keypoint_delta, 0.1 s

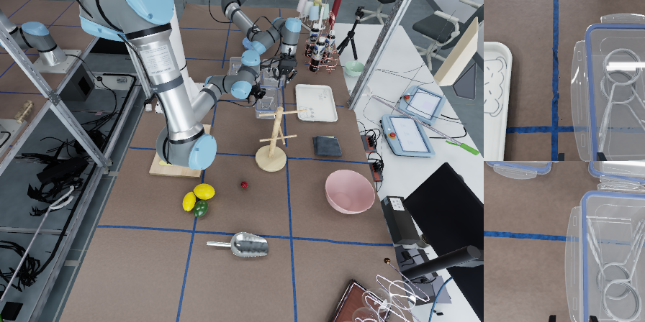R 64 889 1008, 7 96 26, 100 -6 -7, 34. L 232 892 1142, -8 96 -26, -100 -6 7, 33. Camera 1002, 1 82 57, 100 -1 0

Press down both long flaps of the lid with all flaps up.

R488514541523491522493491523 L513511459505491475477491476
